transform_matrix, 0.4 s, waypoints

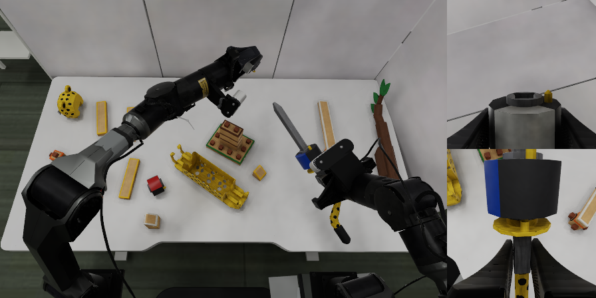R 231 -229 254, 48 21 -85, 59 -79 14, 14. L 478 -60 339, 61 -78 -10, 14 24 -96, 52. Camera 4 -2 856, 43 -1 -90, 2 -100 2
right matrix: 0.650 0.592 0.477 0.231 0.572 -0.794 0.207 -0.229 0.501 0.138 -0.854 0.254; gripper: 0.014
left matrix: -0.778 0.137 0.613 0.478 -0.575 0.235 -0.783 -0.060 -0.252 -0.962 -0.104 0.339; gripper: 0.052

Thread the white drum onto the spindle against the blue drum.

right matrix: 0.649 0.592 0.478 0.231 0.571 -0.794 0.208 -0.229 0.503 0.138 -0.853 0.254; gripper: 0.000
left matrix: -0.822 0.315 0.474 0.425 -0.414 0.240 -0.878 -0.079 -0.390 -0.918 -0.067 0.350; gripper: 0.011
